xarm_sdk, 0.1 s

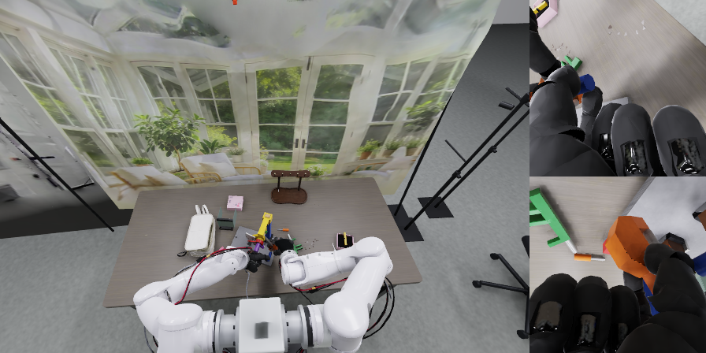R 396 -80 112, 18 50 -85, -94 35 1, 15, tips -12 -137 204, -3 -153 194, -10 -118 108, 4 -116 106, 15 -113 97. L 342 -37 124, 17 -98 -11, 15 14 -98, 12, tips -8 146 195, 0 151 178, -8 128 111, 4 125 96, 20 119 86. Camera -103 -8 1268, 65 -3 -76, -5 -100 -1
right.set_servo_cartesian([395.9, -80.3, 111.6, 179.5, 31.9, -110.6])
right.set_gripper_position(132)
right.move_thumb(-12.4, -137.1, 203.9)
right.move_index(-2.7, -153.2, 194.5)
right.move_middle(-9.8, -117.6, 108.0)
right.move_ring(4.2, -115.5, 106.4)
right.move_little(15.2, -112.7, 96.6)
left.set_servo_cartesian([342.4, -37.4, 123.9, -96.6, 9.6, -171.2])
left.set_gripper_position(106)
left.move_thumb(-8.0, 145.6, 195.0)
left.move_index(-0.1, 151.3, 178.4)
left.move_middle(-7.9, 128.4, 111.3)
left.move_ring(4.3, 124.9, 96.3)
left.move_little(20.3, 118.7, 86.2)

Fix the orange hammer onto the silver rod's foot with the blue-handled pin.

right.set_servo_cartesian([395.8, -80.2, 111.8, 179.6, 31.9, -110.6])
right.set_gripper_position(0)
right.move_thumb(-12.9, -137.7, 203.8)
right.move_index(-2.9, -153.7, 194.8)
right.move_middle(-9.7, -117.6, 108.1)
right.move_ring(4.2, -115.5, 106.5)
right.move_little(15.1, -112.8, 96.4)
left.set_servo_cartesian([344.5, -37.3, 122.9, -96.7, 9.4, -171.1])
left.set_gripper_position(0)
left.move_thumb(-8.3, 145.7, 194.9)
left.move_index(-0.2, 151.7, 178.7)
left.move_middle(-8.0, 128.5, 111.1)
